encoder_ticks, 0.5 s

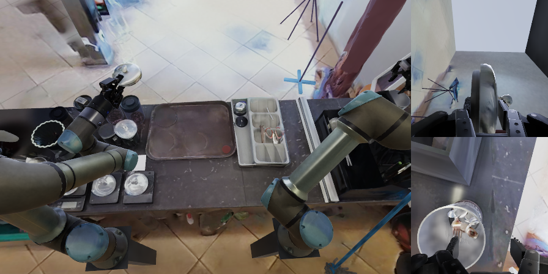R joints 38 -40 34 -84 -91 27, 606 -944 225, 0 0 -100, 98 21 0, 70. L joints 69 -83 136 -233 -95 91, 556 290 376, 90 -43 0, 0 0 100, 37. Camera -103 1 1059, 50 -3 -87, -5 -100 0
2479,1591,2430,1096,1018,2352,70,2834,1106,3596,-606,965,3079,37

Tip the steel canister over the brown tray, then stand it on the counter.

2479,1589,2483,1047,1018,2352,35,2834,1106,3596,-606,965,3079,0
